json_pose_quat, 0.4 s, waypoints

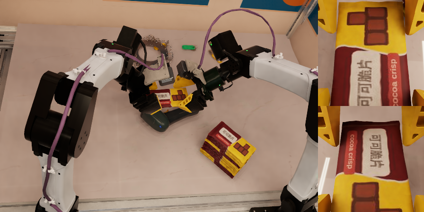R 329 -21 150, -5 78 -62, 100 5 -2, 66. L 324 48 149, 2 -69 -72, -100 -6 3, 66. Camera -239 205 887, 58 -18 -80, -10 -98 14
{"right": {"position": [0.329, -0.021, 0.150], "rotation": [0.321, -0.623, -0.651, -0.292], "gripper": 0.066}, "left": {"position": [0.324, 0.048, 0.149], "rotation": [0.266, 0.680, -0.632, 0.261], "gripper": 0.066}}

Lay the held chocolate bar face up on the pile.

{"right": {"position": [0.327, -0.028, 0.151], "rotation": [0.324, -0.624, -0.650, -0.289], "gripper": 0.025}, "left": {"position": [0.323, 0.062, 0.157], "rotation": [0.265, 0.682, -0.629, 0.263], "gripper": 0.093}}
